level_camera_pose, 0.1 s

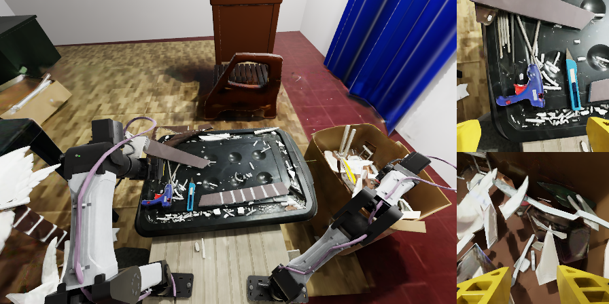R 660 693 410, 55 74 39, 58 0 -81, 35. L -277 501 343, 1 87 49, 100 -1 -2, 79. Camera 754, -1 77 64, 100 2 0
R665673353555574539558500419035 L431625336501587549600499498079

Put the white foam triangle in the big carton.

R667671353558571540558499418036 L431625336501587549600499498080
